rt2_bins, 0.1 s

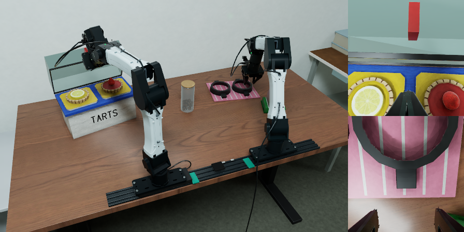R 436 -385 94, 17 -3 -99, -18 -98 0, 48. L 456 396 337, 83 19 -53, 21 -98 -1, 5. Camera -728 453 922, 75 -27 -61, -33 -94 0

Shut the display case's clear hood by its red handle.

0 128 128 128 128 128 128 119 129 128 130 129 126 128 244
